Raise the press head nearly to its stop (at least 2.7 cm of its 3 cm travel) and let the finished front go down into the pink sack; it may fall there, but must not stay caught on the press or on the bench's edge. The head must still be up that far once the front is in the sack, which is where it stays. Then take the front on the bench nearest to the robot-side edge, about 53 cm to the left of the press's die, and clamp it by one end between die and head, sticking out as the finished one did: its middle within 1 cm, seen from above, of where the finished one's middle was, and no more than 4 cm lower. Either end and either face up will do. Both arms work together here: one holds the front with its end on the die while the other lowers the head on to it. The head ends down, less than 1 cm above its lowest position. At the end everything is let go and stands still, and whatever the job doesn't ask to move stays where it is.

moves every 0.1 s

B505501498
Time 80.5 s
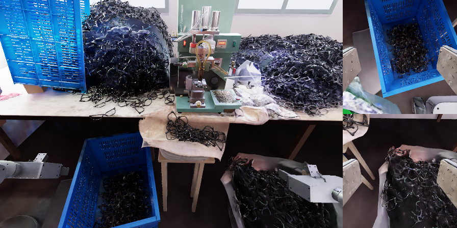C536 R612633342501561580600499500078e610612194 L392635342501583556600500499078e386628229 E500536

R501499501 B510502495
R501499501 B514502492
B517503491
B518504491
B518504491
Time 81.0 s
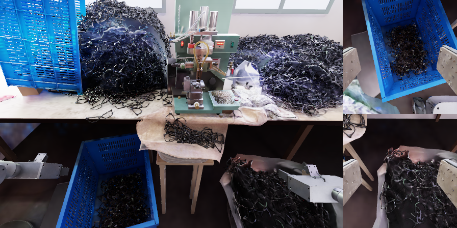C535 R613634342502560580600499499078e609612194 L393635345502583556600500498078e386628231 E500536

B518504491
B518504490
B518504490
B518504490
B518504490
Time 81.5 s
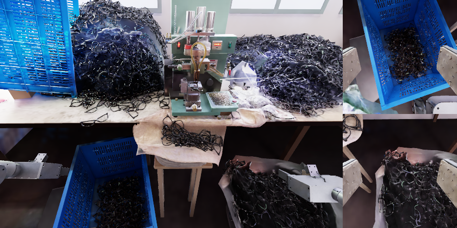C536 R611633342502560580600499499078e607611194 L391635345502583556600500498078e384628231 E500536

B518504490
B518505490
B518505490
B513504493
B508502496
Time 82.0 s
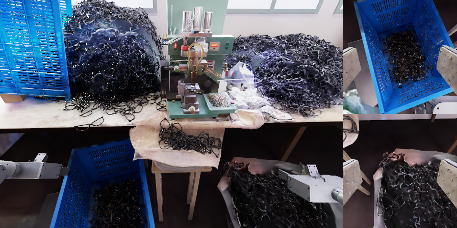C535 R612631343502560580600499499078e609609195 L393633345502583556600500498078e385626232 E500536

hold
hold
hold
hold
R495494508500500504500 L507485506501501500500
R490488516500500509500 L514471511501502500500
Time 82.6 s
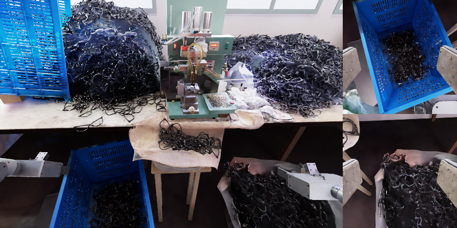C535 R611629345499561580600503499078e609612198 L394630346502583555600500497078e385626238 E500536

R486481523501500512500 L520459517502503500500
R484479527501500514500 L522453519502504500500
R482478529501500515493 L523449521503504500500
R482477529501500515493 L524449521503504500500
R482477530501500515495 L527451521503504500500
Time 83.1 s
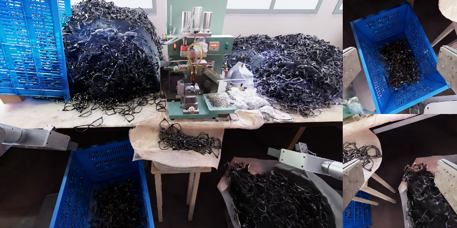C535 R603619359484557580596529498072e610623221 L407606355506581558600499491078e387625276 E500536

R482477530500500515500 L529452522504504500500
R482477529500500515500 L534457522504503500500
R482477529501500514500 L539462521504503499500
R482477529501500514494 L544468521505503499500
R481477529501500515494 L546472521505503500500
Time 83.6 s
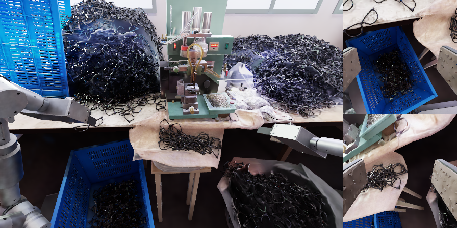C535 R594608374470551581584554498066e608628244 L426587366509577563599500486078e398615304 E500536

R481477528501500515495 L549477520505502500500
R482477528501500515500 L550481519505502499500
R482477528500500515500 L551485518505502499500
R482478529500500515500 L552488518505501500500
R482477529501500515494 L553491518505501500500
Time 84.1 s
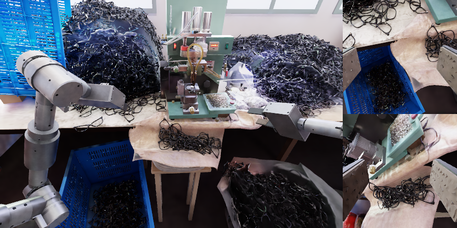C535 R585596389458540581566575498061e603628262 L452579375512571569599500484078e412608312 E500536

R482477528501500515494 L553492518505502499500
R482477528500500515495 L553495517505501499500
R482477528500501515500 L553497516505501499500
R482477528501501515495 L554498515505501500495
R482478528501500515500 L554498516505501500495
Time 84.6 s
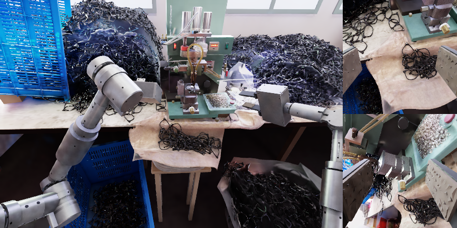C535 R576585404449526582543590498053e595625276 L481577384514565575598500482075e423603314 E500536

R482478528501500515500 L554498516505501499500
R482477528500500515500 L553498516505501499500e516484509
R482477528500500515494 L553498516505501499500e515481512
R483477528501500515495 L553497516505501500500
R483478526501500515500 L551497516505500500500
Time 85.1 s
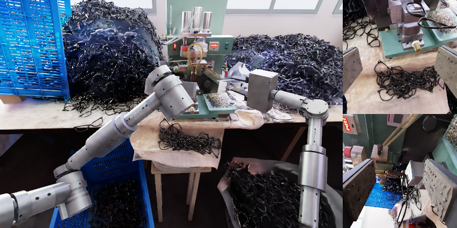C535 R567574419445510583516599499048e587620287 L509577393516558580598500481074e433595317 E500536

R484479525500500514500 L552497515505501499500
R486483521500500511495 L544497513504501499500e515478509
R489485517500500509495 L536497510503501500500e511478511
R494492509500500505500 L518497506
R498497502 L505498501
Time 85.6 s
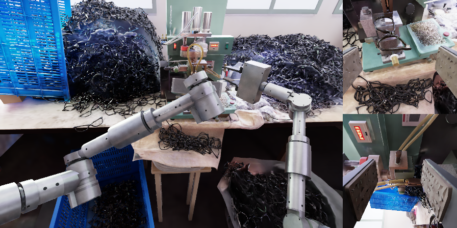C535 R562567428444501583501600500044e582616293 L526576398517553583598500480074e440587320 E500536

hold
hold
R489499514500499500500 L499508512500497500495
R478498527500497500500 L497515525501495500495
R472495532501497501495 L499517530501497500495
R473495533501498501495 L500518530500498500500e495491509
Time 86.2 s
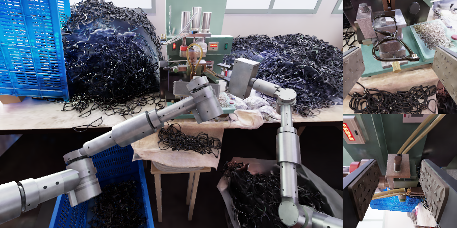C535 R553567439442500581500600500041e580612299 L526582407513553584599500485069e440586321 E500536

R476497528500498500494 L501516526e495490509
R481498524500499500495 L502512523
R490498513500500500491 L502507512500500500495
R497499503500500500491 L500502503500500500495
R500500500500500500491 L500499500500500500491
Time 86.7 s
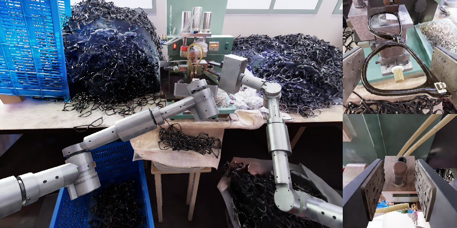C535 R546566447440500580500600500028e579607305 L527587415512553584599500486063e439583323 E500536

R500500500500500500491 L500499500500500500491
R500499500500500500491 L500500500500500500491
R500500500500500500491 L500500500500500500491
R500500500500500500491 L500500500500500500491
R500500500500500500493 L500500500500500500491
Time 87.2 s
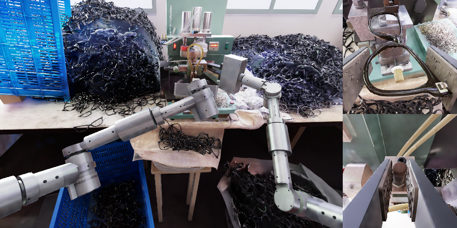C535 R547566447440500580500600500013e579607305 L527587414512553584599500486053e439583323 E500536

R500500500500500500494 L500500500500500500495
R500500500500500500495 L500500500500500500495
R500500500500500500495 L500500500500500500495
R500500500500500500506 L500500500500500500506
hold
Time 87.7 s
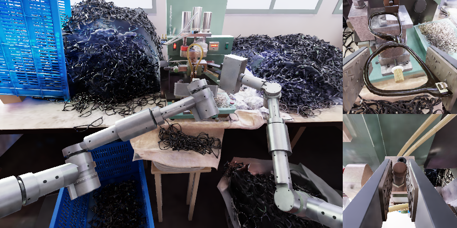C535 R547566447440500580500600499013e579607305 L527587414512553584599500486053e439583323 E500536

hold
hold
R500495500
R500489500
R500485500
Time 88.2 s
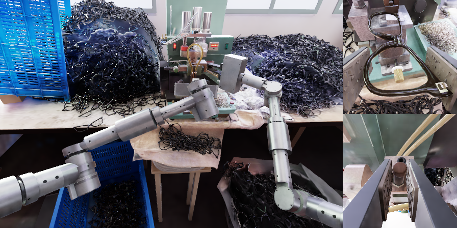C535 R547566447440502580500600497013e580606306 L527587414512553584599500486053e439583323 E500536

R500481501
R501479501
R501476500
R501478500e508497507 L500500500500500500506
R502481500e510498506
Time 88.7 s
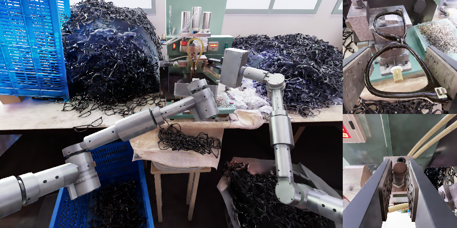C535 R546560447440504580501600495013e581604309 L527587415512553584599500486051e439583323 E500536

R503485501
R501487501
R501489500
R502492500
R502493500
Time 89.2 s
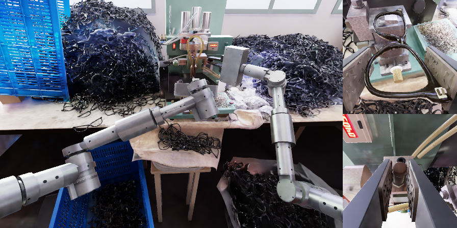C535 R546558447440504580501600495013e582604310 L527587415512553584599500486051e439583323 E500536

R501493500
R501493501
R502493501
R502493500
R502492500
R501495500 L498498486500502500500
R501498500 L497497471499504500500
R502500500 L495501460497506501500
R501501500 L495503455497508501500
R501500501 L492520462496510501500
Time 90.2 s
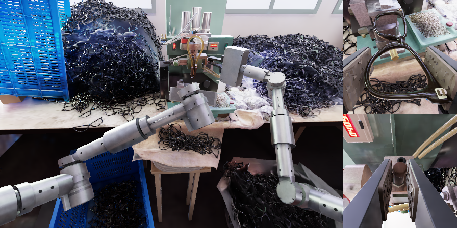C535 R546558447440502580500600497013e582605309 L525586397521555580597500474051e433592319 E500536

R501499501e507503500 L490536471495511502500e469528490
R501498500e508503500 L488546482495510502500e466526490
R502498500 L488549490496510502500
R501498500 L488551493496510502500
R501498500 L488551492495510502500
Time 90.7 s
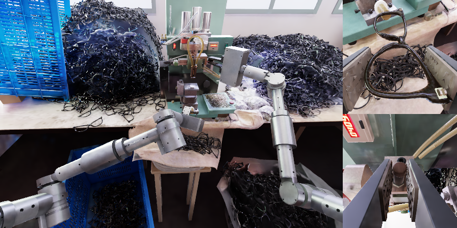C535 R546558447440502580500600498013e584605309 L520610389534563570590501456051e417605313 E500536

R501497500 L488550492495509502500
R501498500 L488550492495509502500
L488549492495509502500
Re507501501 L488548493496509502500e478515482
Re508501501 L490539494497508502500e484512485
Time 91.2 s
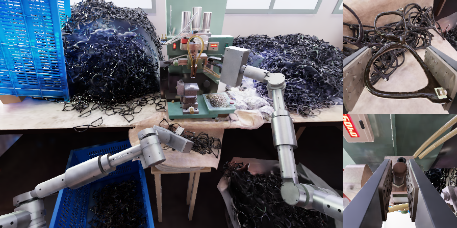C535 R546558447440502580500600498013e585606309 L515634384543569558580500440051e404613306 E500536

L492532494497506501500
L496517497498503501519
L498506500499500501519
L500500500500500500506
hold
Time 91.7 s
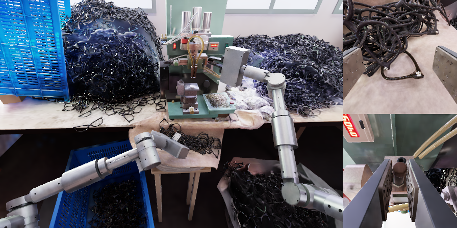C535 R546558447440502580500600498013e586606309 L513641384544571555578500438069e401614304 E500536

hold
hold
hold
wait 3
L485493499501501499500
L470487498502502498500
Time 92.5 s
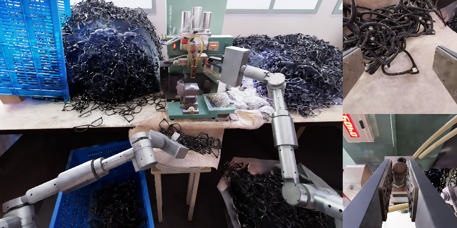C535 R546558447440502580500600498013e586606309 L510638383546569555577500436069e397614303 E500536

L456484499503502498500
L451482498503502497500
L448481498503502497500
L448481497503502497500
L448482498503502497500e458498476
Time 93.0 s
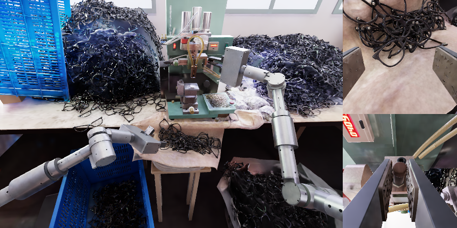C535 R546558447440502580500600498013e586606309 L484627382553563557574499433069e373614295 E500536

L448483499503502498500e459496475
L447485501502502497500
L446487502503502497500
L445490504503502497500
L445492504502502497500
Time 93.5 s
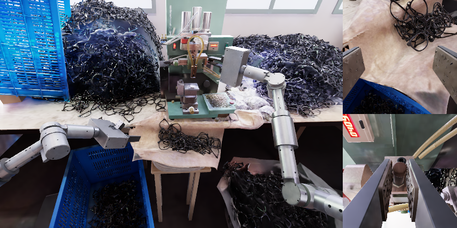C535 R546558447440502580500600498013e586606309 L457620384559557557570499429069e350608282 E500536

L444493506502502498500
L445495507503502498500
L445497508502502497500e470479474
L444499509502502497500e474480476
L445499510502502497500
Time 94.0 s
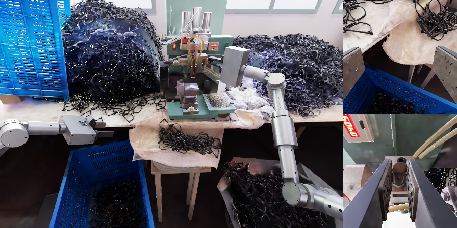C535 R546558447440502580500600498013e586606309 L430617388565550557566500425069e333597270 E500536

L446500511501502498500
L446500511501502497500
L446500511502502497500e498501488
L447500511502501497500e504508492
L449500511502502496500
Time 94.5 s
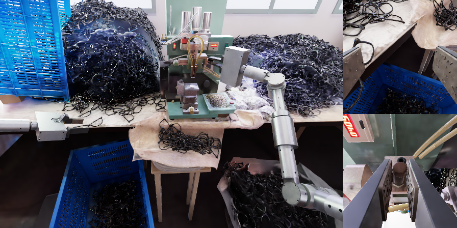C535 R546558447440502580500600498013e586606309 L401617394569546556562500422069e329593265 E500536

L451503513502502496500
L454505515502502497500
L473514517
L491521519
L500514510e511510511
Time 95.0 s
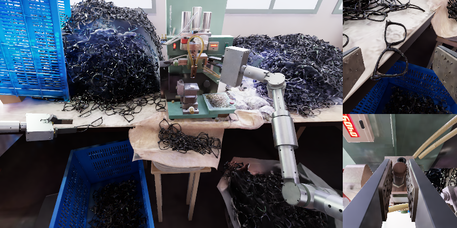C535 R546558447440502580500600498013e586606309 L385624403572543555561500420069e332596270 E500536

L501502503e506506503
hold
hold
hold
L504505506
L508510512500501499500
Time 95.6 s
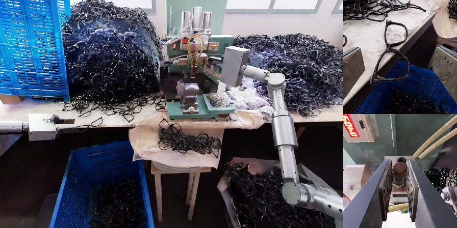C535 R546558447440502580500600498013e586606309 L386626405572542555560500420069e334598272 E500536

L509511514500502499500
L509510513
L508509509500501500500
L506509505
L503508503
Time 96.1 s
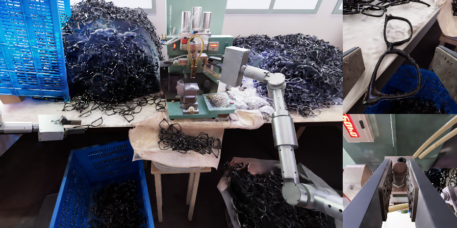C535 R546558447440502580500600498013e586606309 L390631409574542553559499419069e338600278 E500536

L502507502
L501504501500500500495
L500501501500500500495
L500501500499500500491
L501501500499500500491
